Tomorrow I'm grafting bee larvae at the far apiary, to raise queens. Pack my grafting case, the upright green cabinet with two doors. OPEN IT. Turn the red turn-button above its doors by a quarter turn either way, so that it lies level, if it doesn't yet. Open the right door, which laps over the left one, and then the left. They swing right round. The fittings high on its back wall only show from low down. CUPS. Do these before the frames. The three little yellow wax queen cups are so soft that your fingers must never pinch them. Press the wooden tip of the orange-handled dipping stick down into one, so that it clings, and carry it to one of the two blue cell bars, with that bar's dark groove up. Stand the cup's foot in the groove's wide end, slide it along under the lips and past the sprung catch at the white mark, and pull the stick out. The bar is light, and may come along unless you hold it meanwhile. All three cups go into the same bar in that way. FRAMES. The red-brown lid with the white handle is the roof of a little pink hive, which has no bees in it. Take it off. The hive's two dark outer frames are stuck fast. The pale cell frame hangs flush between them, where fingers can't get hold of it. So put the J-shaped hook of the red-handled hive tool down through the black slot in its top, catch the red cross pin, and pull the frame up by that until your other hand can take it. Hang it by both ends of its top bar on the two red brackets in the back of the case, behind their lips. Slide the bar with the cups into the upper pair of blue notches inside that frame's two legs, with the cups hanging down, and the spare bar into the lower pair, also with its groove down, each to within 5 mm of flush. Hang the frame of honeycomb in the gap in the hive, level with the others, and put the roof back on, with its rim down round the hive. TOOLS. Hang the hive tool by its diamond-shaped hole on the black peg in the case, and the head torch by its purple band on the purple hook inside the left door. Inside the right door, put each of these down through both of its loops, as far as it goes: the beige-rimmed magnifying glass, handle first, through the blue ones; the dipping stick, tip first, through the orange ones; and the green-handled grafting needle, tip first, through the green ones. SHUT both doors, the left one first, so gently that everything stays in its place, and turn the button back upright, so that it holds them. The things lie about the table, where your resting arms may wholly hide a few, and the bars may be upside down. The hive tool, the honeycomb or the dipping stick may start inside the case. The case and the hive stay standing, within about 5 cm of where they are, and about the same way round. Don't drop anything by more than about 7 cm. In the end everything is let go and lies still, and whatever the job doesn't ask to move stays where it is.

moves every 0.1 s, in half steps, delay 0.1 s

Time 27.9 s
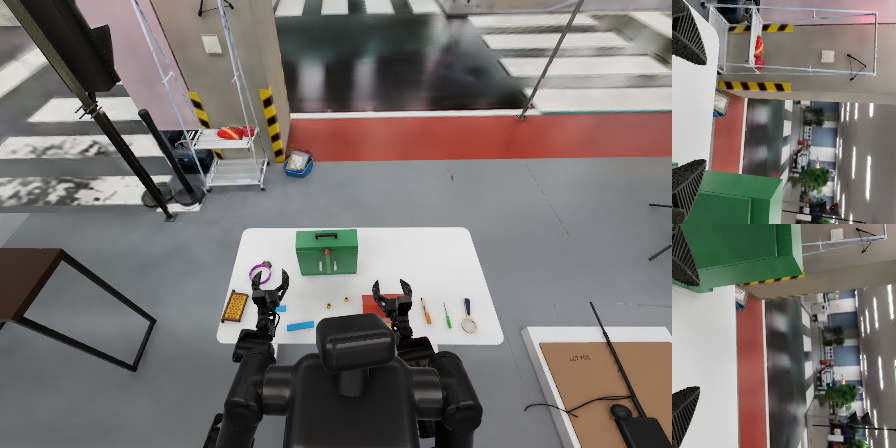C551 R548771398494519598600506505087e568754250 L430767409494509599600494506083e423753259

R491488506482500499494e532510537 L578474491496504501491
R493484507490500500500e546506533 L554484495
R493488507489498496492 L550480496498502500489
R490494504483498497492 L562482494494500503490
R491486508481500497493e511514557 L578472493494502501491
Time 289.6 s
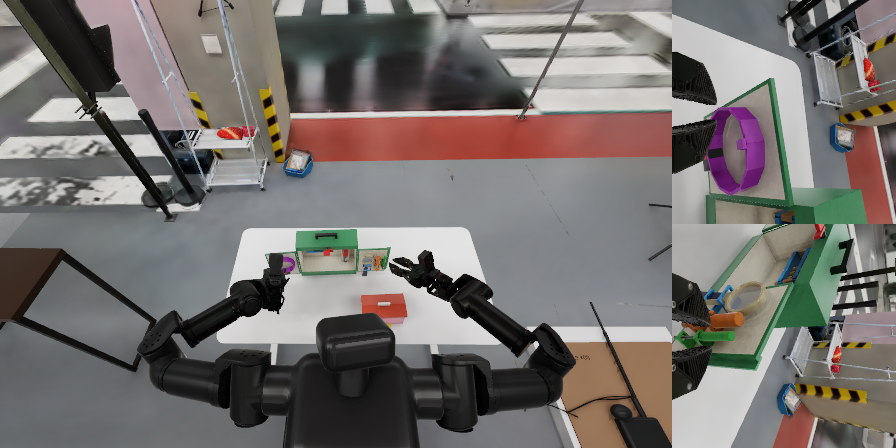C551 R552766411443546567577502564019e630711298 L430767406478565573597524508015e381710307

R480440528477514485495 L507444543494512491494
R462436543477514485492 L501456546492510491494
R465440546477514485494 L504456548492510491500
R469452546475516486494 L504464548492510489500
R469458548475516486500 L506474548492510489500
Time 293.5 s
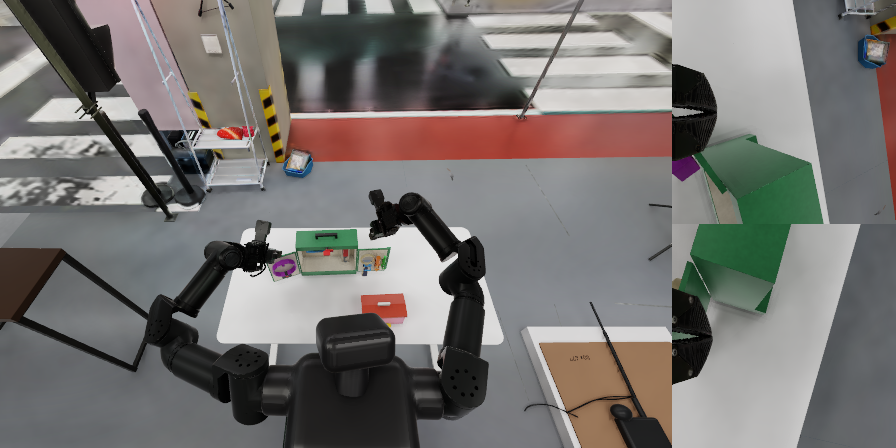C551 R536754433491594532596500528000e583688353 L434763421515580558597499477000e385706318

L521508430
Re506486499 L540506435
Re506484499 L549506441
R506500501 L535504466
R502532500 L541506475
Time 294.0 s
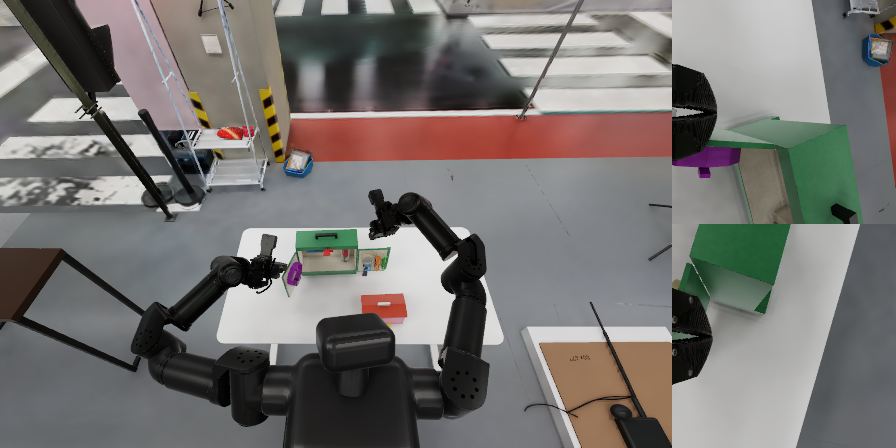C551 R536753433491594533596500528000e583686352 L442763407514581558597499477000e381704311

R500562500 L555502477
R499552496 L553504479e514530514
R499528484 L549504488e519534519
R498518476 L552502498
R500514474 L565500504
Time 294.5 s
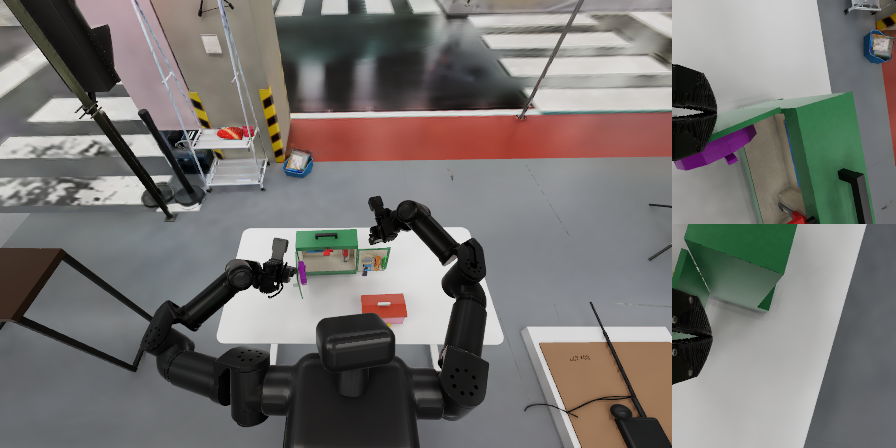C551 R536762432491594533596499528000e585691351 L452764404513581557597500478000e384710314

R499506480 L567498513
R502500477 L557498525
R505502467 L552500532
R500506451 L541498540
R495506442 L536498545
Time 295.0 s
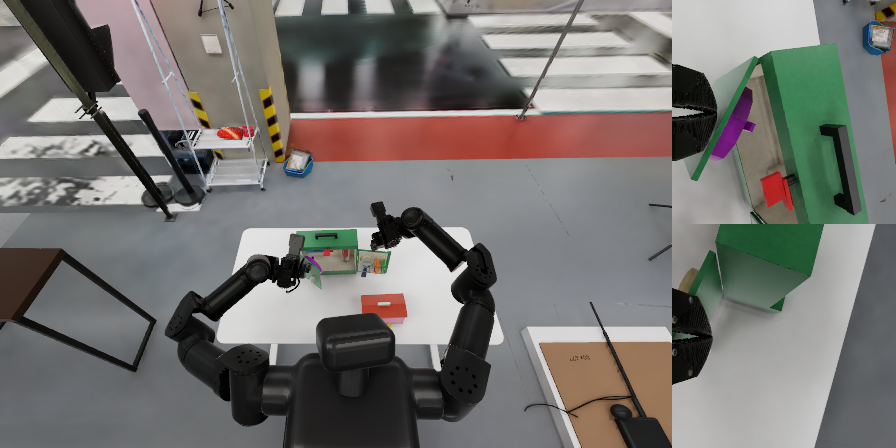C551 R538763425491594533596499528000e593694348 L466764409514581557597500477000e393716325

R482508436 L525496541
R473508433 L516498536
R459508436 L508498527
R450508441 L503498518
R439508451 L502498514
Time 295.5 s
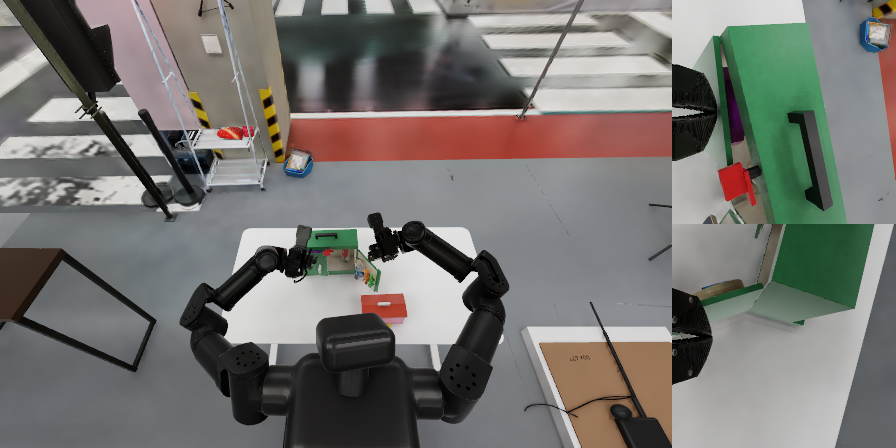C551 R533763412491594534596499527000e600698344 L471764417514581557597499477000e400718332

R434510458 L500498514
R432510468 L500498512
R435510476 L499498508
R438508490 L501492492
R439510498e457478523 L500484478
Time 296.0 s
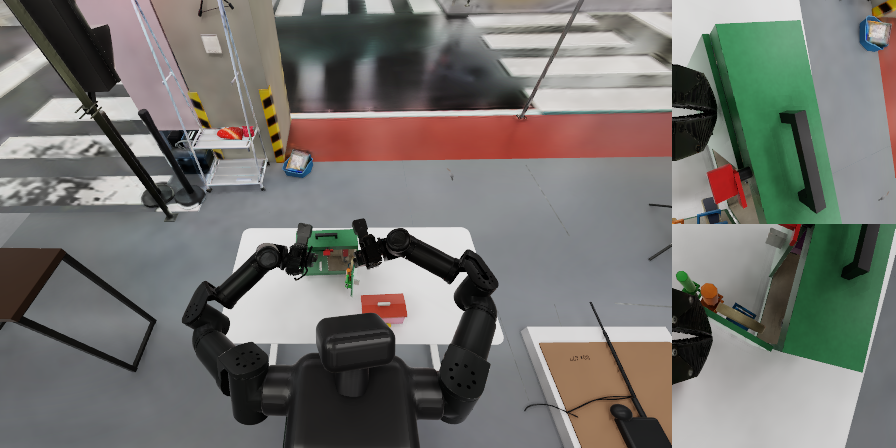C551 R518763406491594534596499528000e594700347 L471764419514581557597499477000e401717333

R443508513e454470526 L497478458
R449506524 L492478449
R456506531 L471484448
R465506534 L458492452
R478504528 L460496466
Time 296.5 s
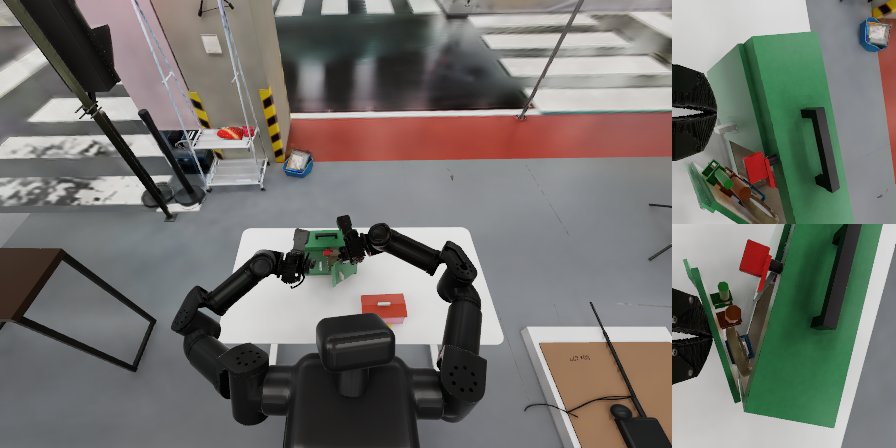C551 R505763412490594533596500529000e582696352 L468759409514581557597499476000e395716327

R489504518 L467500473
R494504511 L468500475
R495504509 L468502477
R497504507 L475500482
R497504507 L479502485
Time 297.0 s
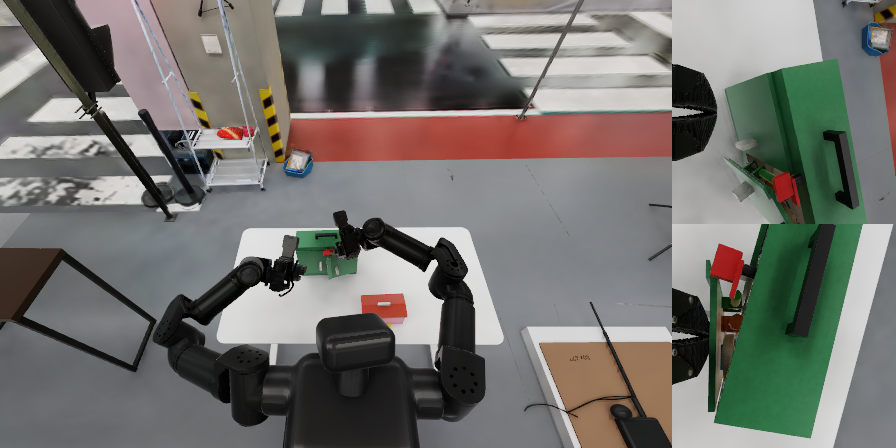C551 R502763416490594533596500528000e576695354 L461759402514581557597499477000e387712319

R497504505e494482503 L484500488
R497504505e496482503 L484500490
R499504504 L486500490
R498504502 L489500492
R499504504 L493500495
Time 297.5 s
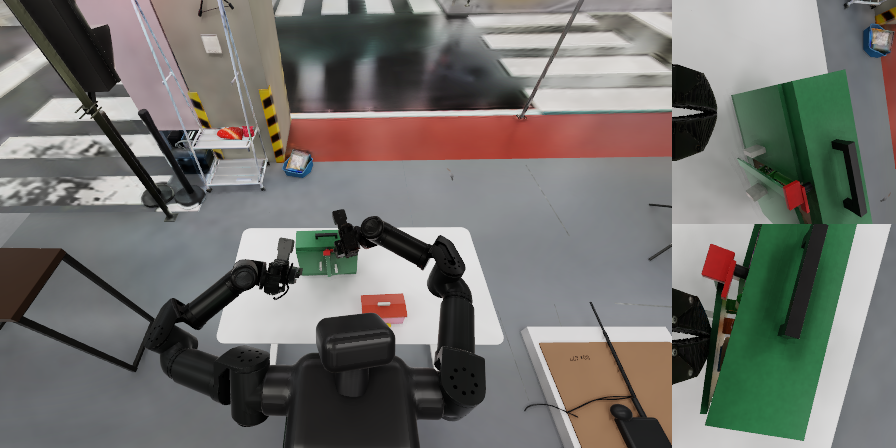C551 R502763418490594533596500528000e574693354 L457759400514581557597499477000e384710315

R497504509
R499504506
hold
hold
hold
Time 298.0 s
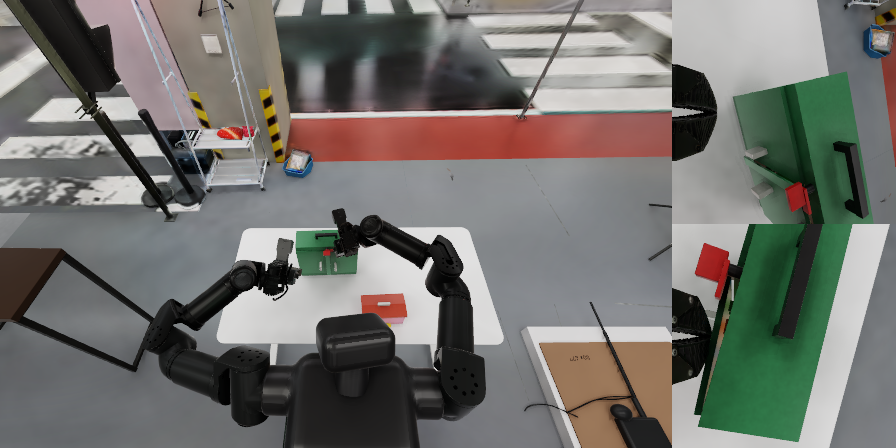C551 R501763419490594533596500528000e573692354 L456759400514581557597499477000e384709315

R501502504
R500502510
R498500514
R498500514
R500500500500500500500
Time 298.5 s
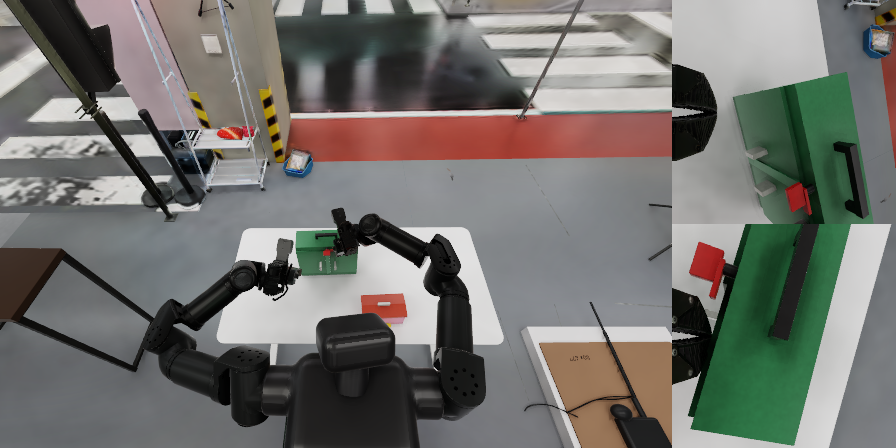C551 R501764420490594531596500529000e571692355 L456759400514581557597500477000e384709315

R500500500
hold
hold
hold
R504492475 L508500501500496486514
R508482450 L518500501499494470506
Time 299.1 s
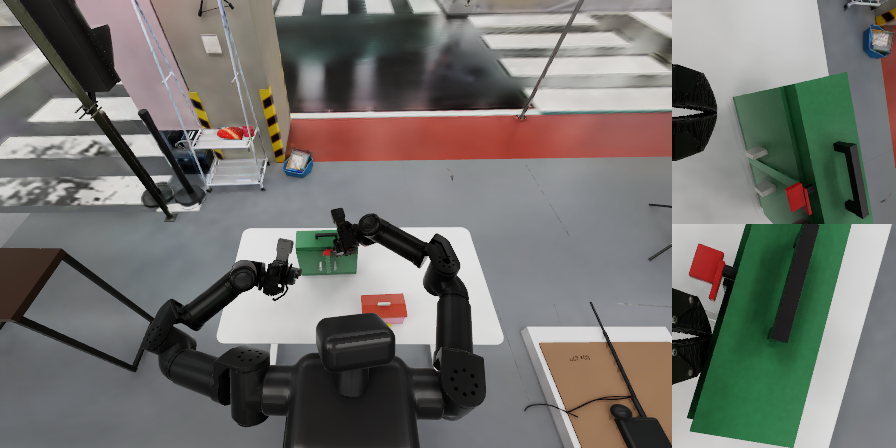C551 R501764419490594532596500529000e572692354 L457758400516580557597497477001e383709314

R519480442 L514502500499492466506
R528482447 L514504500499492468500
R548484458 L514504500499490468500
R559486462 L516506497499490468500
R539492479 L507506495499494482500
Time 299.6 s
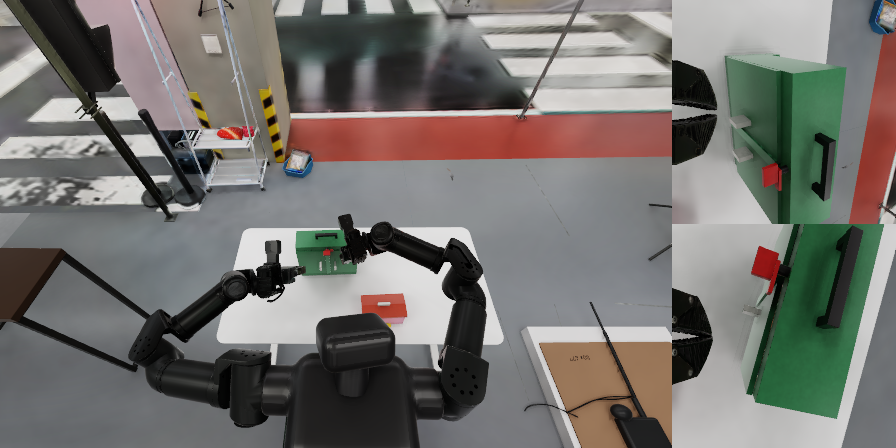C551 R509759408490594532596500529000e586692351 L463757401536572560593467484005e379706305

R539492479e540478485 L507508495499494482506
R552490473e553474477 L516500501499492472506
R548492484 L508508497497494482505
R541494479 L508508497499494482505
R554492471 L516500499501490471500
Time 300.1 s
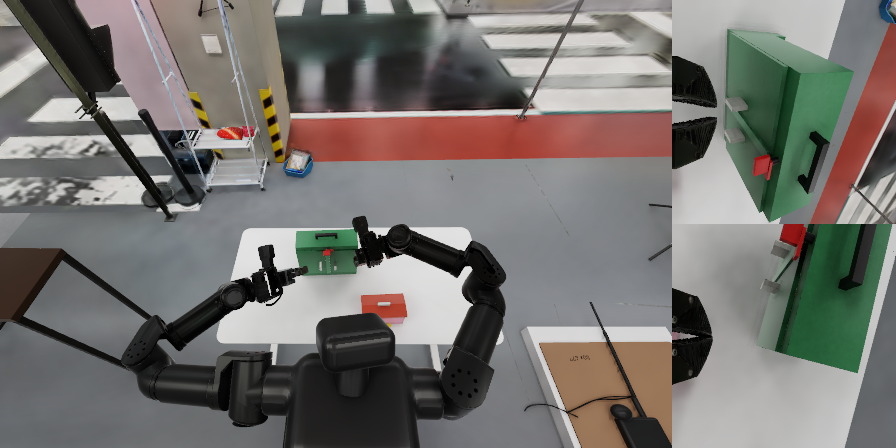C551 R520756403490594532596500529000e598689346 L466757401546564562585449489011e377704300

R544492483 L509508494499492482500
R540490481 L511510492499492480500
R552488473e545480466 L518502499501488471500
R544490483e536478474 L511510494499492482500
R541492479 L513510494499492482506
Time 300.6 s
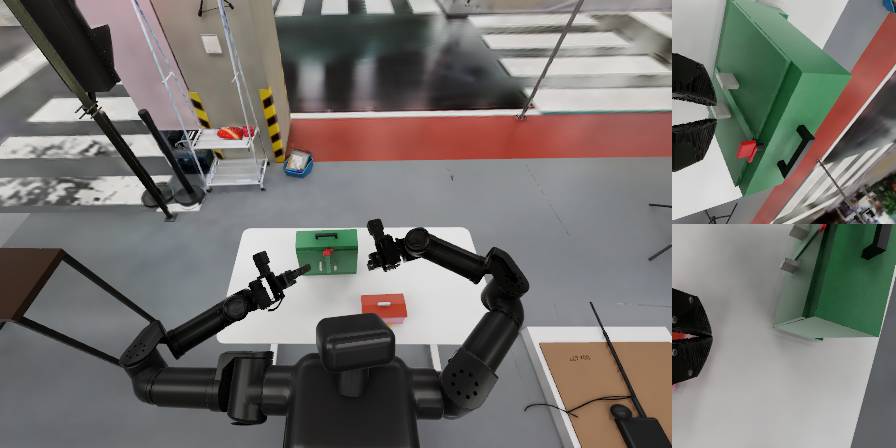C551 R533754398490594532596500529000e609687339 L469757402552551568573432495013e376704297

R554492471 L518502499502486473506
R545492480 L515508493499492482505
R540490481 L517508491499492482505
R550488474 L516500501504484475500
R544490483 L517508493501490480500e512544484
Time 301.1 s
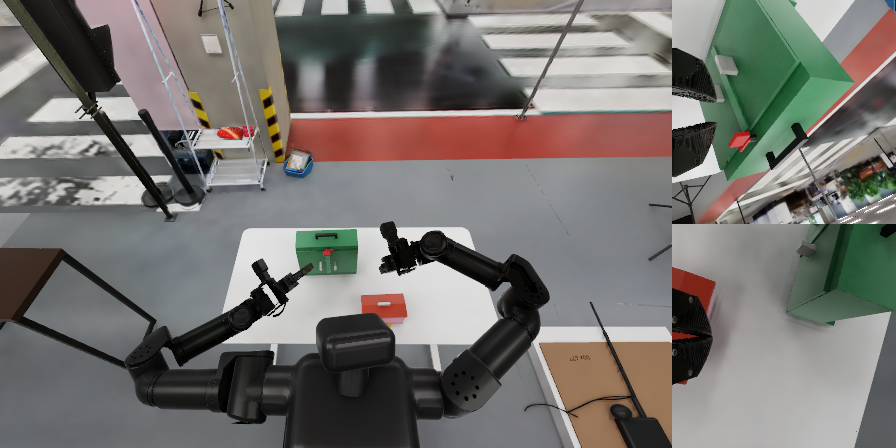C551 R544752393490594532596500529000e617685332 L472756402554539575560420499020e377709295

R513496492 L519510493501488480500e517552481
R497500496 L515500504504480475500
L526506496503480471506
L526504496503478471506
L526506496503476471508
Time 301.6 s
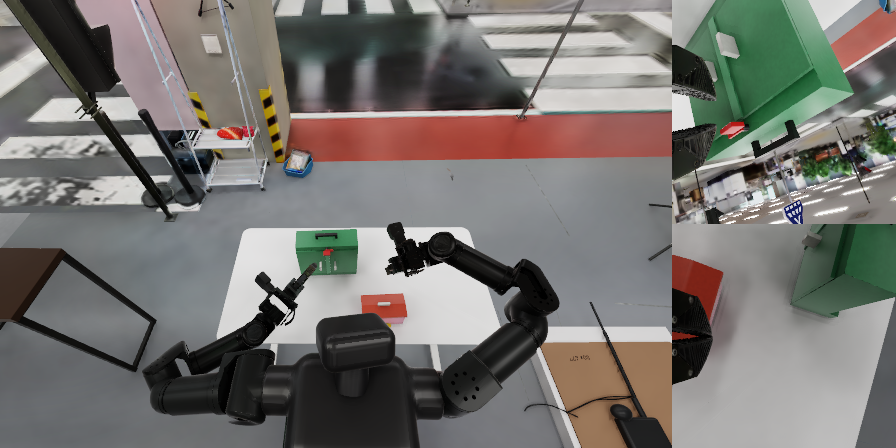C551 R548751392491594532596500529000e620684328 L476756403548525584542409503024e384723290

L526508496504476473505
L524510498504474475500
L522508500504472475500
L526510498504472477500
L526510498505470479500
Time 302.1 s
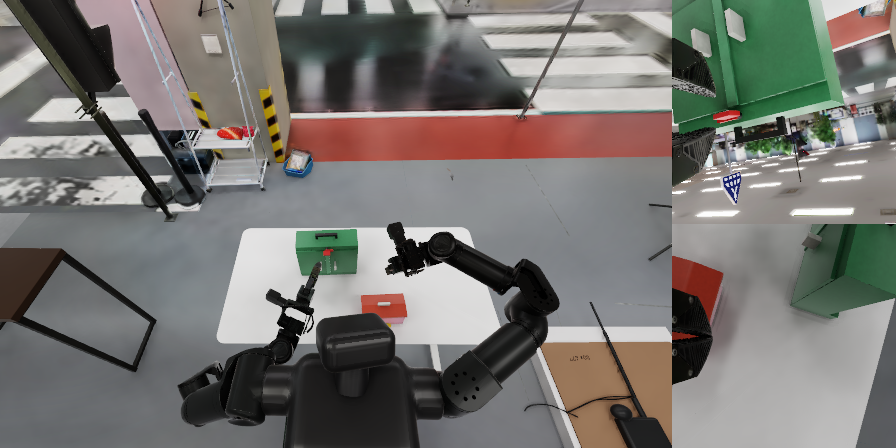C551 R548751392490594532596500529000e620684328 L480755403530509595520402503030e400744284

L520512497500482488500
L518512499500486490500
L511504502504480489500
L520508499502482488500e584534482
L518506499502480488500e587530484
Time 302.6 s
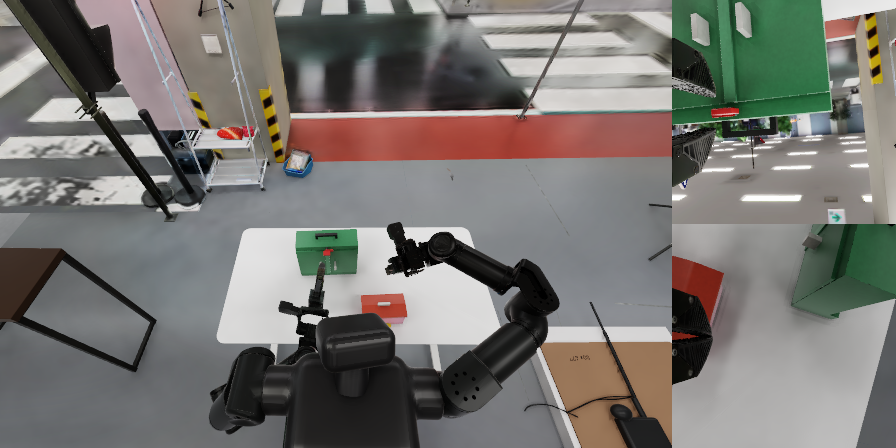C551 R548751392490594532596500529000e620684328 L484755403512503599508400502030e420756280

Re500490500 L514506502502476488500
Re500488500 L520506501502480488500
L514504502501490494500
L507502503
hold
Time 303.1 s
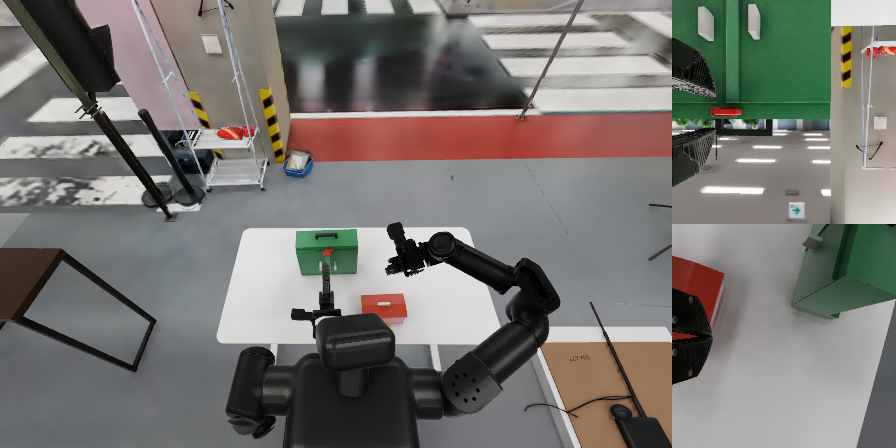C551 R548751391490594532596500529000e620683328 L486756403497500600500400500030e437760278

hold
hold
hold
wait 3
L503502530500502500495
L501502559500502502495
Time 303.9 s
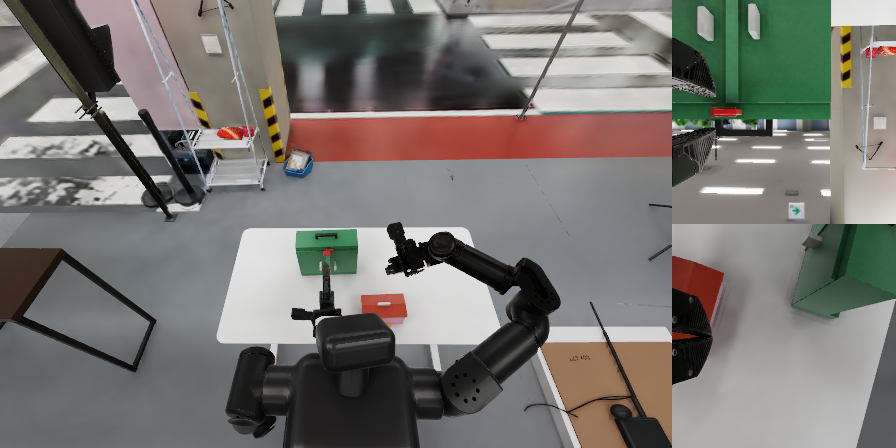C551 R548751391490594532596500529000e620683328 L487756404498501600500400501030e437760279

L496494563
L497494555
L500496551e500496553
L499496533502498500480e493496544
L500494512502500502480
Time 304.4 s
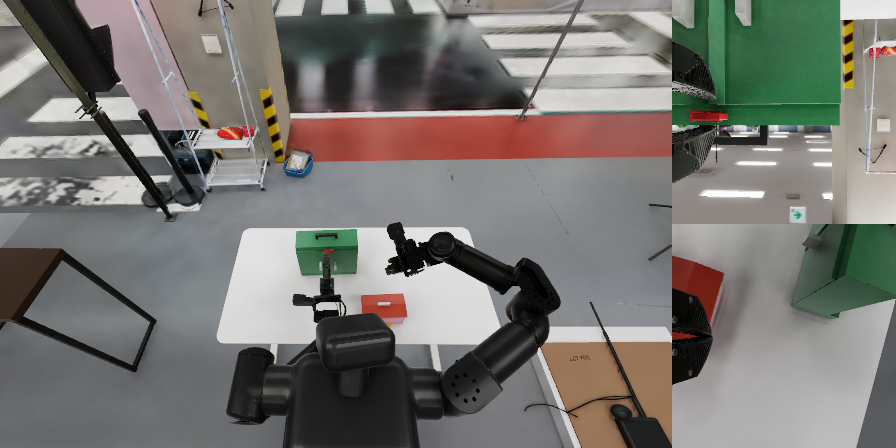C551 R548751391490594532596500529000e620683328 L486756418497501600500400501023e438760290

L502500500500502500486
hold
L500502500499500516500
L500502500499500533500e476492528
L500502500500500538500e471490533
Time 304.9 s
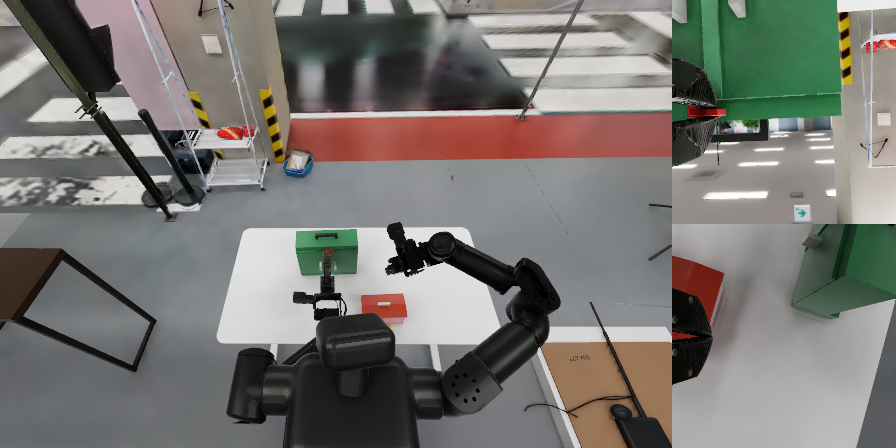C551 R548751391490594532596500529000e620683328 L486756418498500600508400500007e437760293

L500502500498500541500
L500502500498500541500
L500502500500502538500
L500502500500502538500
L500502500498500539500
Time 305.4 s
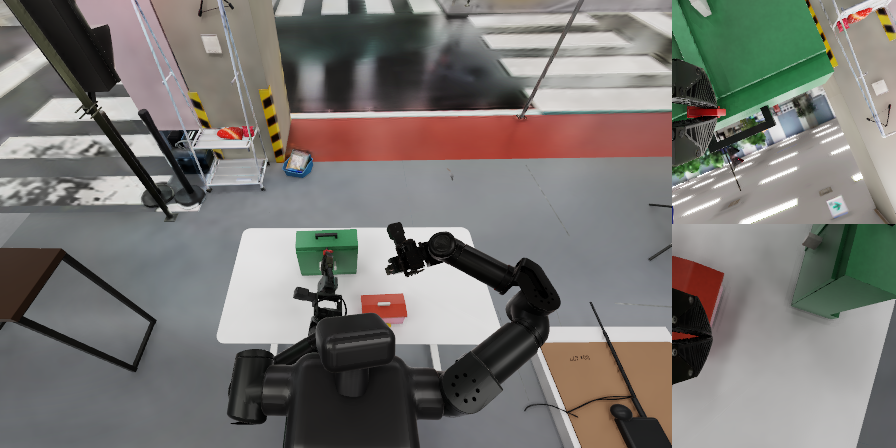C551 R548751391490594532596500529000e620683328 L486756418497500600543410501007e431757299

L500502500498500539500
L500502500498502539500
L500502500500502538500
L500502500498500539500
L500502500498500539500
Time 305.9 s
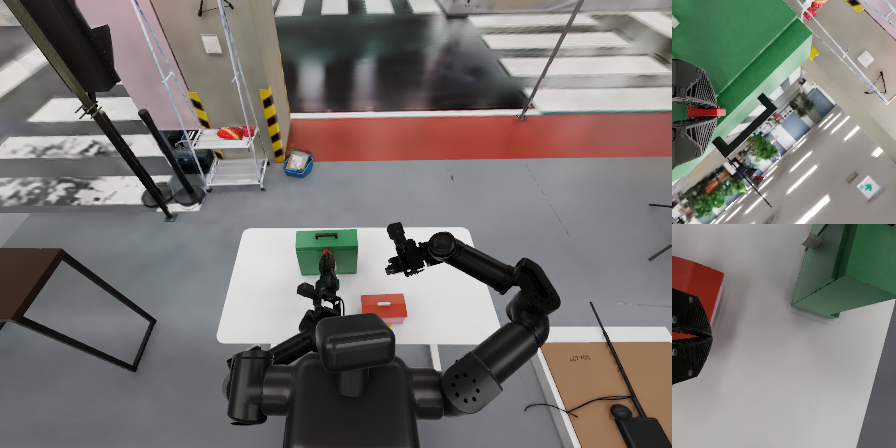C551 R548751391490594532596500529000e620683328 L486756418497500600571430502007e424755303

L500500500498502539500
L500500500498502539500
L500500500498500539500e481490505
L500500500500500538500e485490505
L500500500500500538500
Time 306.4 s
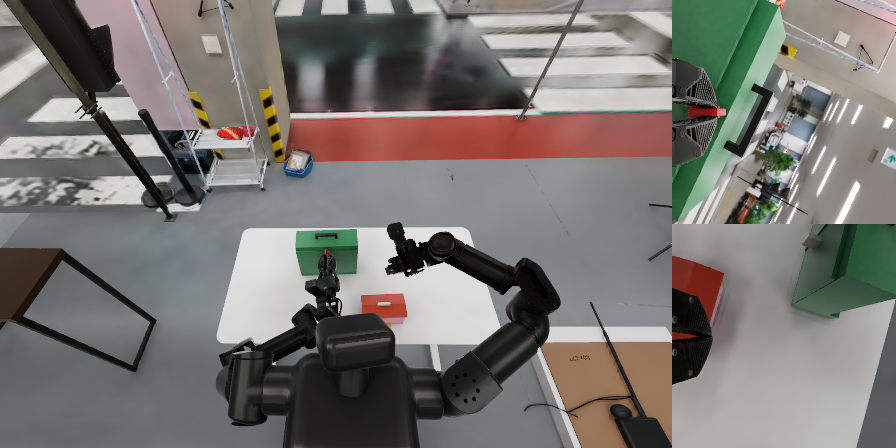C551 R548751391490594532596500529000e620683328 L486756418497500600591459503007e419751306

L500500500498500539500
L500500500498502539500
L500500500498502539500
L500500500498500539500
L502500500500500522500
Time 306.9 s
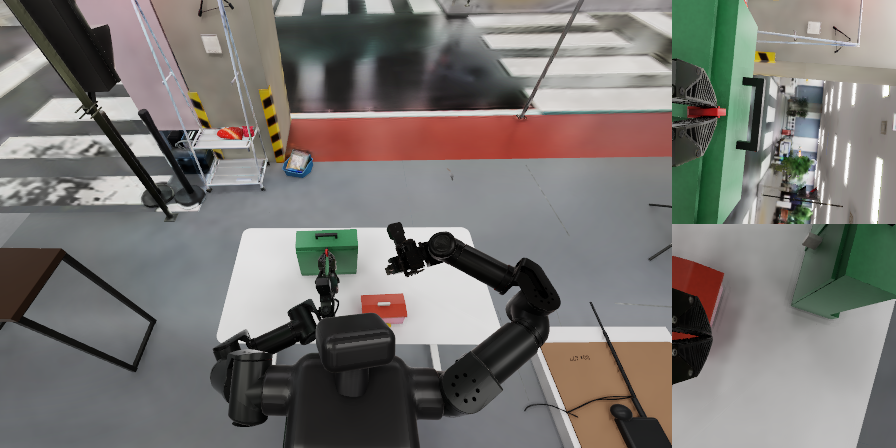C551 R548751391490594532596500529000e620683328 L486756418497500600600493503007e414748310

L502500498499502506500
L500500498500502500517
L500500498500500500517
L502502500500500500514
L502502500500500500506
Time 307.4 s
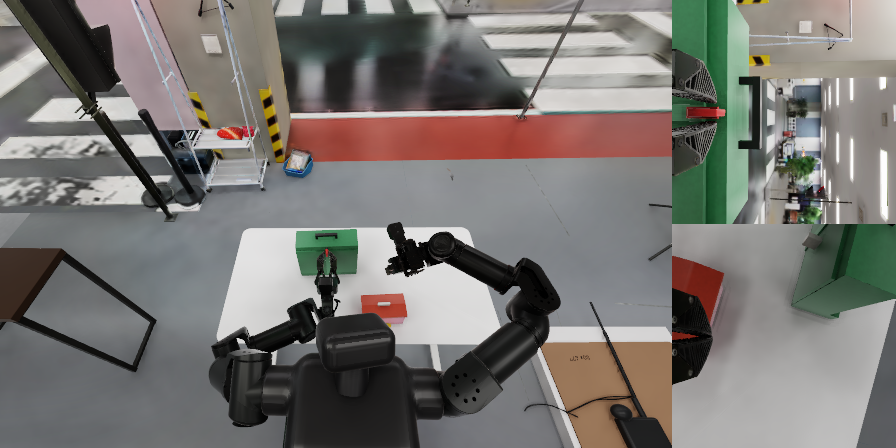C551 R548751391490594532596500529000e620683328 L486756418497500600600499503020e413746311

hold
hold
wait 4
L501500469
L500500439
L503504441
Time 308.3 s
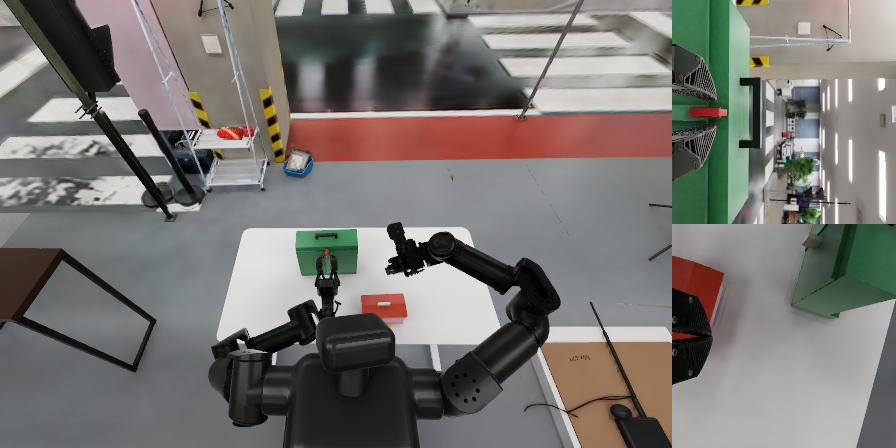C551 R548751391490594532596500529000e620683328 L486755415497499600600499503024e413747310

L502488447e486506466
L501470443e486504464
L499442454
L499422472
L498440490
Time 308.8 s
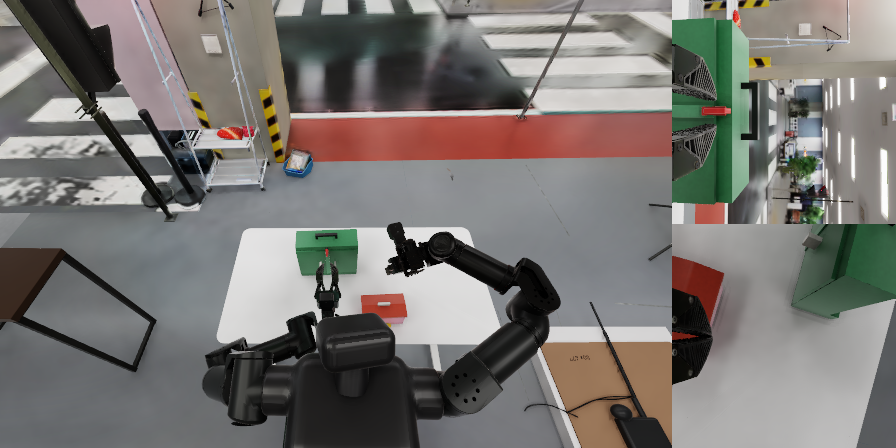C551 R548751391490594532596500529000e620683328 L487749402497501600600500503024e409747304

L498472498e499502494
L496498501e500504490
hold
hold
hold
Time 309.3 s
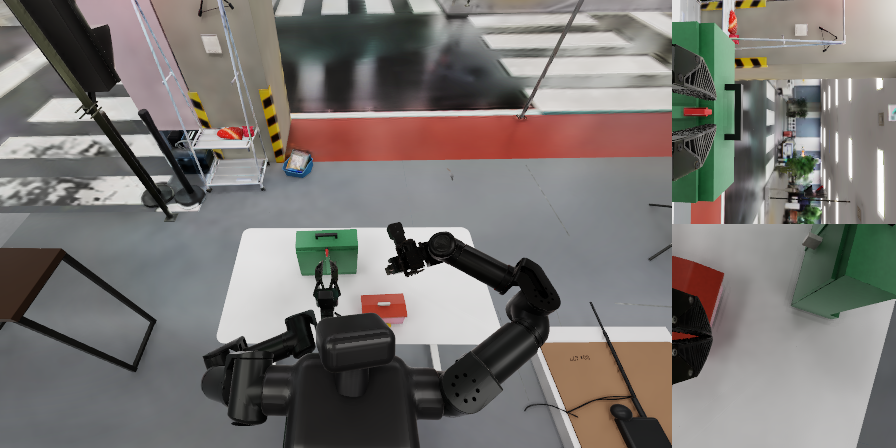C551 R548751391490594532596500529000e620683328 L487744401497500600600499503024e408747304

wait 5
R500500500498498500540 L500500500500500500540
R500500500498498500540 L500500500500500500540
R500500500500500500540 L500500500500500500540
R498500498500500500540 L500500500500500500540
R500500498500500500540 L500500500500500500532
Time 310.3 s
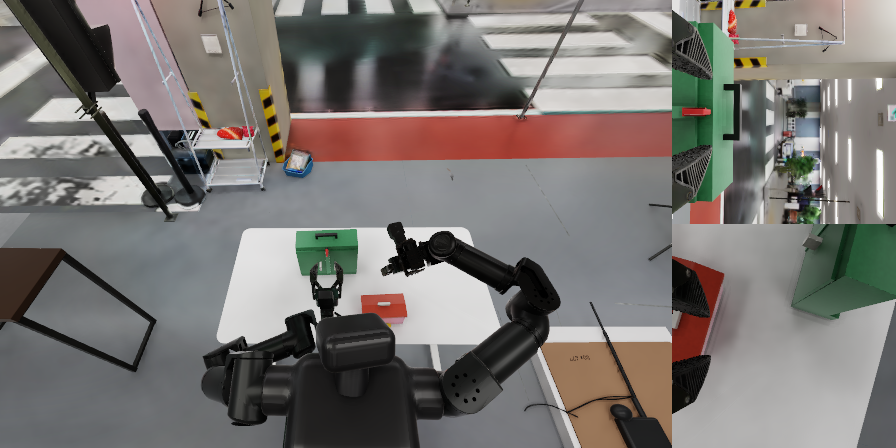C551 R548751392490594532596501529042e620683328 L487743401497500600600499503067e408747304

R502500500500500500540 L500500500500500500522
R502500500500500500534 L500500500500500500510
R500500500500500500521
R500500500500500500511
hold
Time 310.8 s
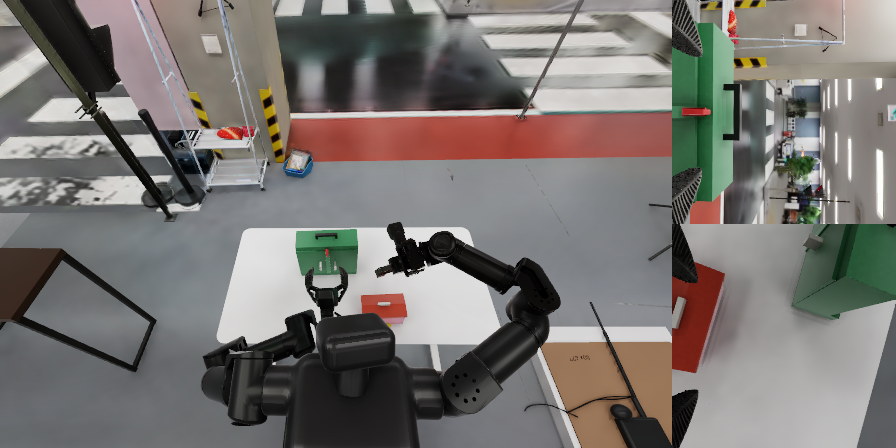C551 R548751391490594532596500529093e620683328 L487743401497500600600499503095e408747304

hold
hold
hold
hold
hold
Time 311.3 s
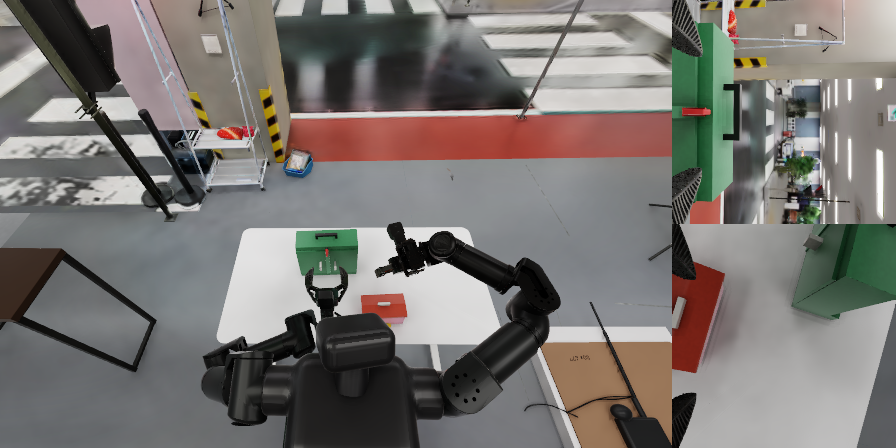C551 R548751391490594532596500529095e620683328 L487743401497500600600499503095e408747304

hold
hold
hold
hold
hold
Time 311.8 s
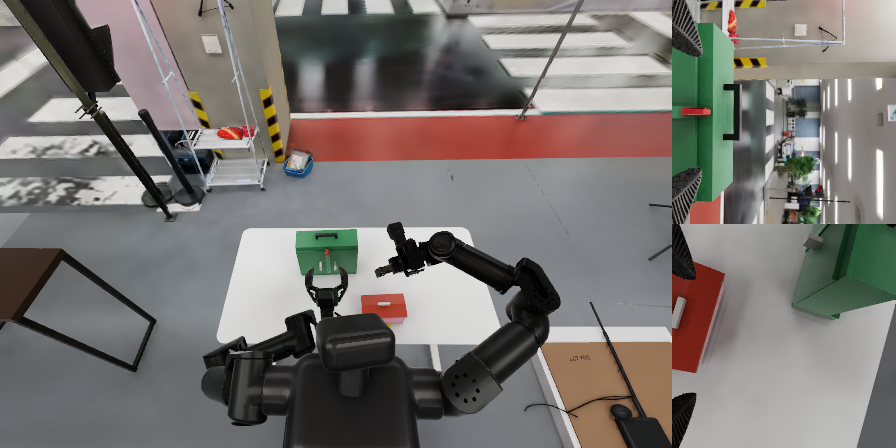C551 R548751391490594532596500529095e620683328 L487743401497500600600499503095e408747304

hold
hold
hold
hold
hold
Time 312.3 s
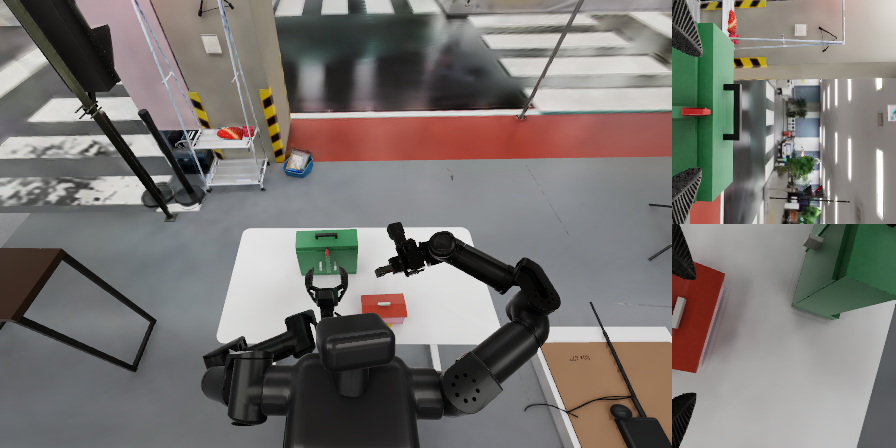C551 R548751391490594532596500529095e620683328 L487743401497500600600499503095e408747304

done
